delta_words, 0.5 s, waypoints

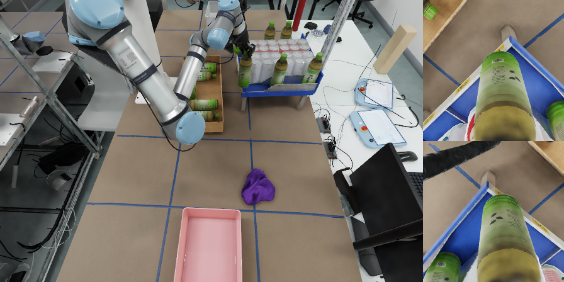R 158 634 980, 34 89 29, -65 0 76, 43. L 156 633 1311, 32 89 -34, 72 0 69, 43. Camera 1015, -2 81 58, 100 3 0

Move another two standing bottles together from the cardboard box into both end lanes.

R right 118 down 21 cw 9 close 39 L right 117 down 21 away 2 ccw 9 close 40
